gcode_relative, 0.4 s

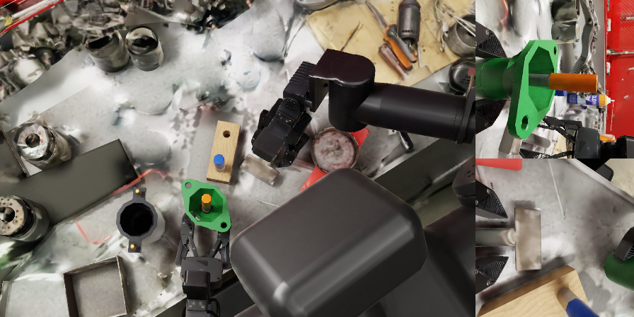R 302 -126 14, -15 30 -94, 88 47 0, 49. L 260 51 51, 81 -53 -26, -54 -84 0, 50. Camera 99 71 1203, 19 -11 -98, -49 -87 0

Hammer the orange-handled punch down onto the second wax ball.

T1 G91 G1 X0.0 Y0.9 Z3.0 A0.1 B0.1 C0.1 S0.0
T2 G91 G1 X0.0 Y0.0 Z0.0 A0.0 B0.0 C0.0 S7.0
